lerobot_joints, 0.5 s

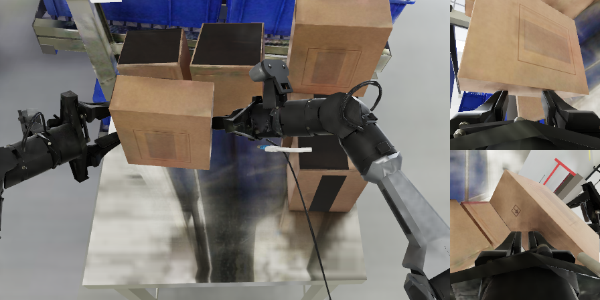R joints 25 100 -97 50 54 -15, 364 21 284, 28 83 -49, -53 55 64, 9. L joints 12 76 -71 -60 59 -32, 355 212 297, 66 -62 -42, -47 9 -88, 46. Camera -33 -7 881, 50 4 -87, 1 -100 -3
{"right_j1.pos": 24.9, "right_j2.pos": 99.9, "right_j3.pos": -96.8, "right_j4.pos": 50.4, "right_j5.pos": 54.3, "right_j6.pos": -15.0, "right_grip.pos": 12, "left_j1.pos": 11.9, "left_j2.pos": 75.9, "left_j3.pos": -70.8, "left_j4.pos": -60.2, "left_j5.pos": 59.2, "left_j6.pos": -31.9, "left_grip.pos": 60}

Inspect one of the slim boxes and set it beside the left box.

{"right_j1.pos": 26.9, "right_j2.pos": 101.8, "right_j3.pos": -98.4, "right_j4.pos": 46.0, "right_j5.pos": 44.9, "right_j6.pos": -11.1, "right_grip.pos": 13, "left_j1.pos": 13.9, "left_j2.pos": 78.9, "left_j3.pos": -69.5, "left_j4.pos": -63.2, "left_j5.pos": 62.0, "left_j6.pos": -26.2, "left_grip.pos": 59}
